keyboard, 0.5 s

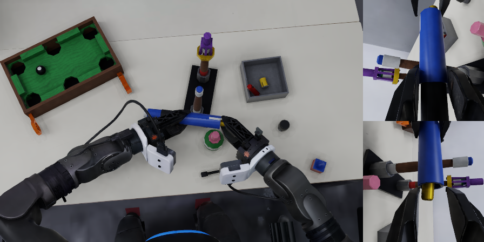R 90 808 214, -65 22 73, -1 -96 28, 24. L 5 815 228, 85 22 47, -1 91 -41, 28. Camera 946, 0 96 26, 100 0 0

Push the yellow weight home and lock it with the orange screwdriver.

R> d38 r2 s13 k6 q1 L> x28
